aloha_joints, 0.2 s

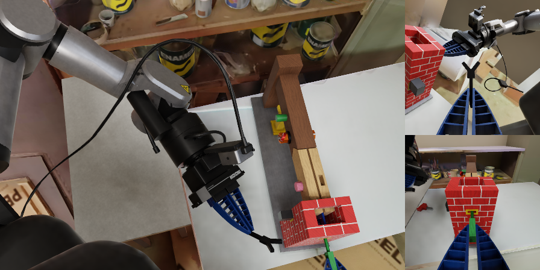R joints 21 -79 14 -126 -4 -17 -45, 330 -174 135, 62 74 -26, 77 -64 0, 9. L joints -76 68 -100 -105 14 -46 15, 269 -14 171, -20 -97 -16, -86 10 51, 5. Camera 152 -21 775, 29 28 -91, 69 -72 0
[-1.324, 1.188, -1.743, -1.836, 0.244, -0.798, 0.260, 0.05, 0.370, -1.385, 0.242, -2.205, -0.069, -0.301, -0.783, 0.09]

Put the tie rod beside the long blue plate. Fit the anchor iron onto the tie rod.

[-1.324, 1.188, -1.743, -1.836, 0.244, -0.798, 0.260, 0.00, 0.347, -1.382, 0.258, -2.206, -0.067, -0.289, -0.778, 0.00]
